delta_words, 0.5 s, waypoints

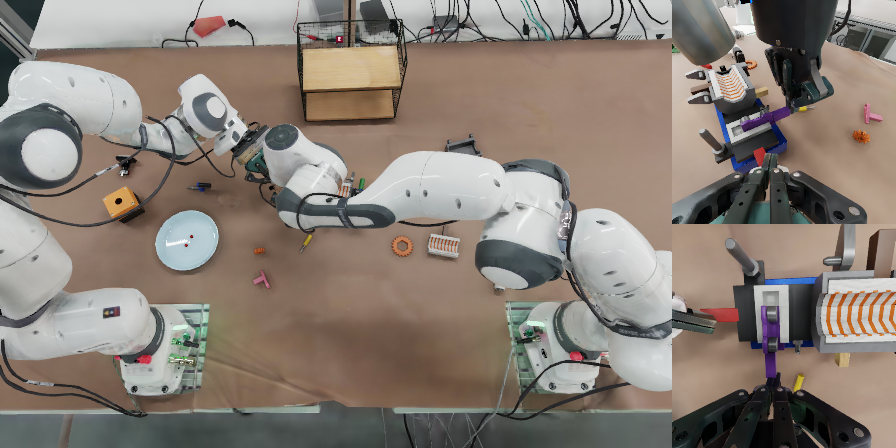R -130 975 373, -1 100 -8, 97 -1 -23, 0. L -188 972 466, 54 70 -46, -64 -1 -77, 0. Camera 1055, -2 94 33, 100 2 0

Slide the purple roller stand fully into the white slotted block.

R right 2 away 6 tipaway 0 close 1 L right 2 down 12 away 7 tipaway 0 open 1
